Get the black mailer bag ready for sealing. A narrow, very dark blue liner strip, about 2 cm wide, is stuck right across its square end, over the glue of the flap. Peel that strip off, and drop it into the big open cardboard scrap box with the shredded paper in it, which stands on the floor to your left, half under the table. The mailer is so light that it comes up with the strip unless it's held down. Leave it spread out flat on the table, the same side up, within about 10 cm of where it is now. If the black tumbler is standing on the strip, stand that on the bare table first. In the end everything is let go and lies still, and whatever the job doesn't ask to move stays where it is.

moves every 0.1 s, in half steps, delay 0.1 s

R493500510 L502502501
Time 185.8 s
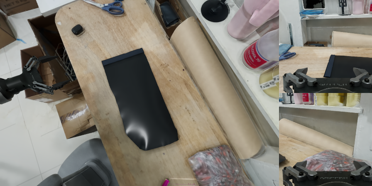C576 R560629192545528585589498454102e467634068 L436624306583527549551501414102e319632203

R488498521498498501500 L505502504499500504500
R470494548495492503500e554474480 L510506507496502507493e469464545
R458490567493488502500e581464479 L516508509496504507493e460452559
R442496588489484501494 L517518513495504511488
R436492600491484502494 L519518514492504512492
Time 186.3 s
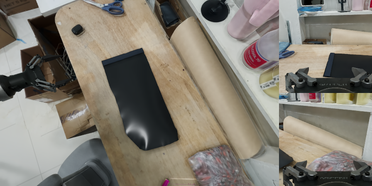C576 R554629202540533585591499458101e478629067 L438626308582532547549501413095e314626211

R433484606491484502493e650448513 L521512514494504513489e480456578
R431486603489484503500e673420522 L520512516495504511492e476442578
R432492601487482501495 L519518514494504513489
R434490602489482501500 L518520516492504512492
R440492602489484501495e641444598 L521514514494504513489e490436578
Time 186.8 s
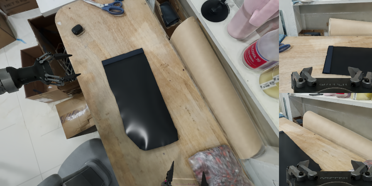C576 R538627228528542586595500470093e513620076 L444629311580543542546501411080e311617229

R445494599488484499500e627444611 L520514518494502513492e490422578
R449500600488484499495 L518516516494504513489
R450504604490482499500 L518516518494504513492
R452510605490482499495 L518516518494502513488e512432568
R457516600488482497500 L518514518494502513492e514424566
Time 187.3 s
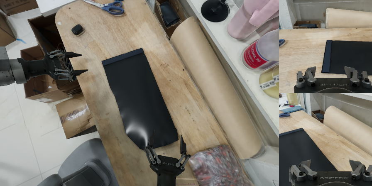C576 R522629255513552585599499485086e541608108 L450632315575555536542501409063e312600249

R457518600488482497495e548448624 L518516518494504513489
R457520600488482499500 L517514519494504513492
R457520602488484499500 L517516519494502513488
R459520603488484499500 L517514519494502513492e533434553
R457520600488482497495e506436620 L517514519494504513489e536436550
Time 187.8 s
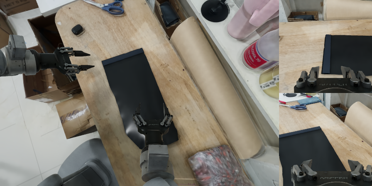C576 R511634277501560580600498500081e549599136 L455636318570564530539500408049e317586263

R462520599488484497495e496434617 L519512520494504513492
R463520602488484497494 L520514518494502513489
R463520602488484499500 L518516518494502513492
R463522602488484499500e463438616 L514518518494502513490
R465520602488484497500 L512514516495502511493
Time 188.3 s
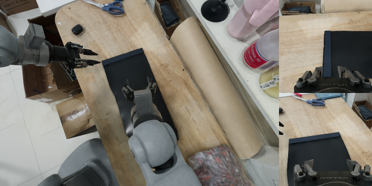C576 R498639301488568572599499517074e546585165 L460638322564573524536500407034e327572274

R472518592490486497500 L507510510496502507494
R475516580492490498500 L504510507496502505500
R488512557494494498495e457458565 L501506504e511476505
R491506539496496499495e467456545 Le506478502
R507502521
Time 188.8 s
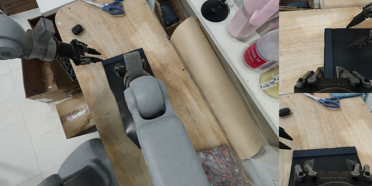C576 R489643319480573566596501528072e535575186 L462640324561577522535499406028e333565278

R506500508
hold
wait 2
R502506501 L500504500
R501514502 L500508500
R504532501e492486508 L500518500
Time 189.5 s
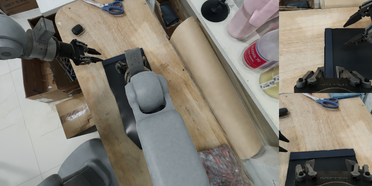C576 R490644321481573565596500528070e533572189 L462640324561576522535499406028e333564278

R504546501e490488512 L502526501
R510546501 L502534501e517474507
R506540502 L501538502e521470508
R500530500 L499536504
R499518498e493490509 L499532504
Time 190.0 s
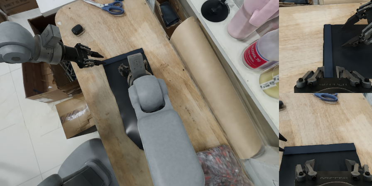C576 R491653322481573565596500528070e531572190 L464647324561576521534499406028e336560280

R498506499e492480508 L498524501
L498516501
L499508502e510480503
L498504501e508482500
L497500503
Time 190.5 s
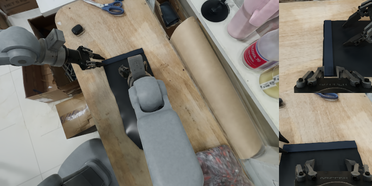C576 R491654322481573565596500528070e531570191 L464651324561577521535499406028e339558281

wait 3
R500502500
R500508500
R500510500
R500512500
R501510498
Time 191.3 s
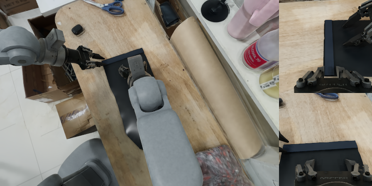C576 R491655322481573565596500528070e530571191 L463651324561577521535499406028e339557281

R501510498
R501512498
R501514498
R501512498e498494501
R501512498e498492501
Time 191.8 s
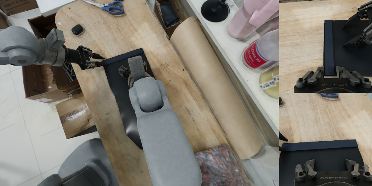C576 R491656322481573566596500528070e530571192 L463651324561577521535499406028e339557281

R501512496
R499512496
R499512496
R500512494
R500514494
R500514494
R500514494 L499506502
R500516494 L497512503
R500516494 L498514501
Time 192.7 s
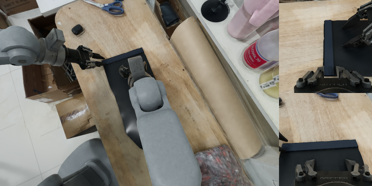C576 R491656323481573566596500528070e530570192 L463652325561576522535499406028e339557281

R500516494 L498514499
R500516494 L500508500e512484503
R500516494 L500506500e510484503
R500518494
R500518494
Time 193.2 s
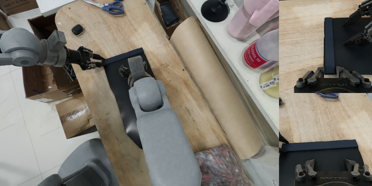C576 R491656323481573566596500528070e530570192 L463654325560577522535499406028e341555281

R500518492
R500518492
R500518492
R500518492
R500518492
R500518492
R500518492
R500518492 L500500500500500500494
R500518492 L500502500500500500494
R500518492 L500502500500500500488
R500518492 L500500500500500500491
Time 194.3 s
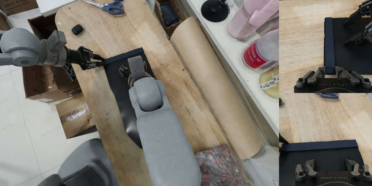C576 R491656323481572566596500528070e530571192 L463654325561577522535499406023e341555281

R500518492 L500500500500500500493e506486500
R500520492 L500500500500500500494e506486500
R500520492 L498496499500500500494
R500520492 L500492500500500500494
R500518492 L501482498500500500504
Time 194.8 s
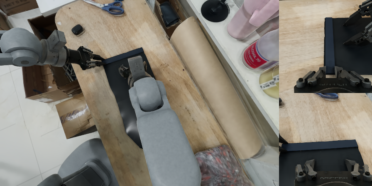C576 R491656323481572566596500528070e530571192 L463654325561577522535499406021e341554281

R500518492 L501474498
R500518492 L501466498e498474491
R500518492 L499462498e501466490
R502518492 L498460499
R502518492 L498460499
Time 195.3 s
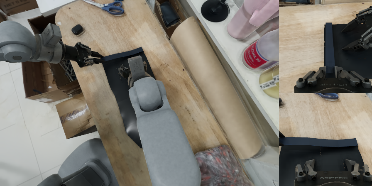C576 R491656323481572566596500528070e530571192 L463646325561577522535499406021e340550279

R501518490 L499458502
R501518490 L499460502e506458487
R501518490 L499464502e512448487
R501520490 L499468504
R501520490 L499478502
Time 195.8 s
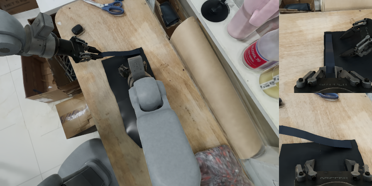C576 R491656323481572566596500528070e530571192 L463636325561577521535499406021e340544277

R501520490 L498486501e515460490
R501520490 L498494501e517462490
R501520490 L496496505
R501520490 L497500503
R501520490 L499498504
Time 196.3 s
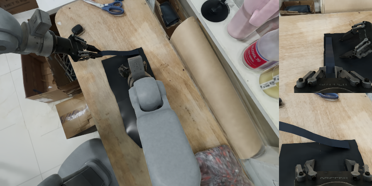C576 R491656323481572566596500528070e530571192 L463634324560577521535499406021e342539275

R501520490 L499498504
R501520490 L499498504
R501520490 L499496504
R501520490
R501520490
R501520490
R501520490
R501520490
R501512490 L494492500501498498500
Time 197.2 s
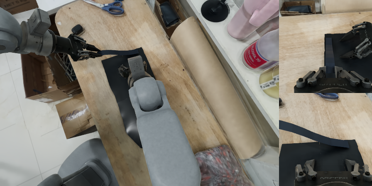C576 R491656323481572566596500528070e530570192 L463634325561577522535499406021e341538274

R501504490 L487484503
R502486484 L472466503502492494500e467486470
R505470481498502499500 L463448504505488491500e455480454
R511450470502504499500 L453434503507484490500
R512442458504504499500 L448430502505484489500
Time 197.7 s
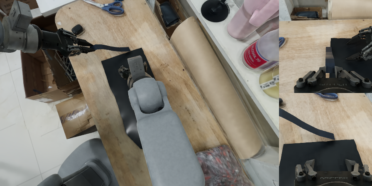C576 R492653320482573566596499527070e532568189 L457625327563573528542499409021e334536268

R512442441504504501500 L434444504503480490500e455462425
R515446433506506502500 L423458514504476493500e471444419
R514446429506506502500 L405482521502470499500
R512448429506506502500e529452427 L396500521500466500500
R511452439506504502500e520450437 L391510525499464502500
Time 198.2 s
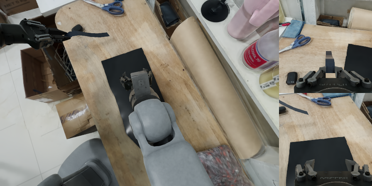C576 R496639306485570570598499521070e541560174 L437613331559567544561498421021e324528249

R511460445504504499500 L389514525498464501500
R509476461 L386516528498464501500
R503484474 L386514528497464503500
R502492486e497474489 L392520528497466503500
R502496494e492472498 L398526531497468503500
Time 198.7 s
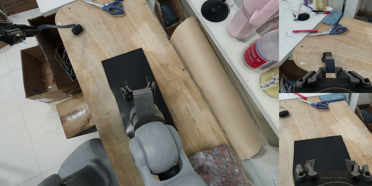C576 R498631296487568572598499519070e544553164 L408616339541569560583498445021e321522237

L412550533495472503500
L426564539495478503500
L444590536491484504500
Re493480502 L449600540490486506500
Re491478504 L453606543490488506500
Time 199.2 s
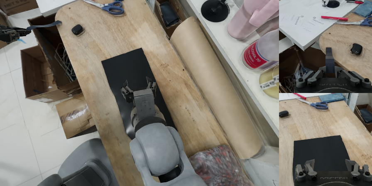C576 R498631296487568572598500519070e543549164 L388634348526573563593498464021e321526243

L452604545491490504500
L452604545491488504500
L452602545490488506500
L452600545492488506500
Re491480504 L452598545493490504500
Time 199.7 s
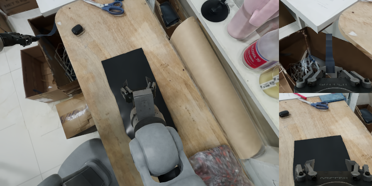C576 R498631296487568572598499519070e542547164 L379658357519579558596498472021e322540258

Re491478504 L461590535493492502500
L469578529495492503500
L484552518
L491538510
L495518505499500502509
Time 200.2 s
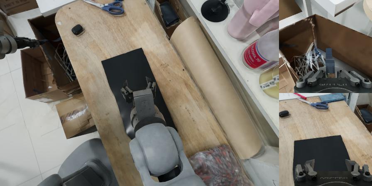C576 R498631296487568572598499519070e541545165 L371678364514582556598498478021e322555266

L498510499
L500502500500500500540
L500502500500500500540
L500504500500500500531
L501504498500500500512
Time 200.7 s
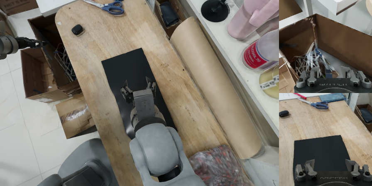C576 R498631296487568572598499519070e541545165 L371678365514582556598498478054e322556267

hold
hold
hold
hold
L501500498499500502540
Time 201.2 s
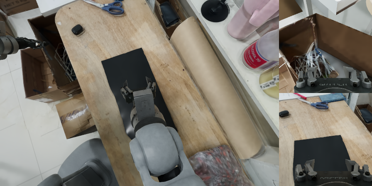C576 R498631296487568572598499519070e541545165 L371679364514582556598498478061e322556266

L499500498499500502540
Re493488502 L500484492498500499530
Re493486502 L499470483496500501511
L496442470491500502500
L499424458489500503500
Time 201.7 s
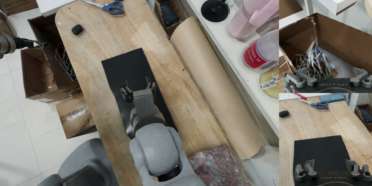C576 R498631296487568572598499519070e540543165 L370675361513583554598499479101e322551265

L499416460489502503500
L502424457489502501500
L502444469494500500500e513442475
L504462480496500501500e515458485
L503486488
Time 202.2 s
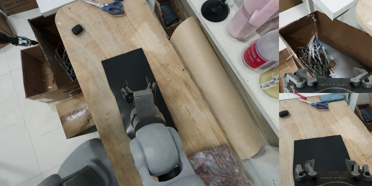C576 R498631296487568572598499519070e540543165 L370658353511588547598499479101e324535257

L503494497
hold
hold
hold
hold
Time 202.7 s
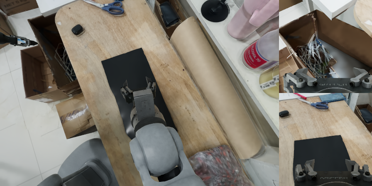C576 R498631296487568572598499519070e540543165 L370657352511588546598499479101e325533257

hold
hold
hold
hold
hold
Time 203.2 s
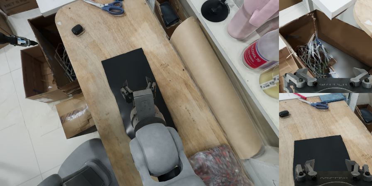C576 R498631296487568572598499519070e540543165 L370657352511588546598499479101e325533257

hold
hold
hold
hold
hold
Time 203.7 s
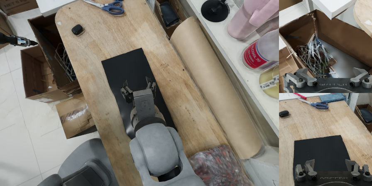C576 R498631296487568572598499519070e540543165 L370657352511588546598499479101e325533257

done
